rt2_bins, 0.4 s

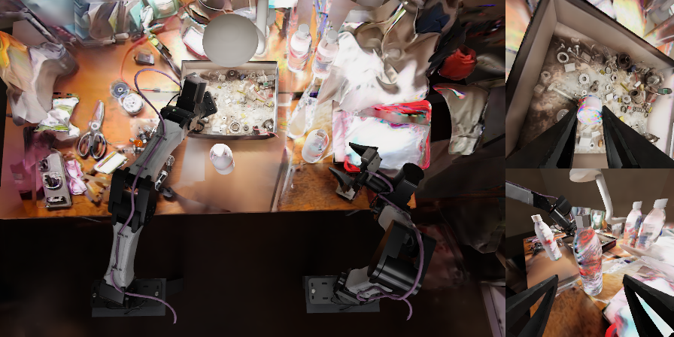R 361 -309 148, 64 76 -14, 75 -65 -8, 89. L 569 84 60, 52 -20 -83, 21 -92 35, 32. Camera 83 -57 1254, 22 0 -97, -2 -100 0

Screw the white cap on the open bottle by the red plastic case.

0 126 128 127 128 127 128 0 128 128 128 128 130 130 255
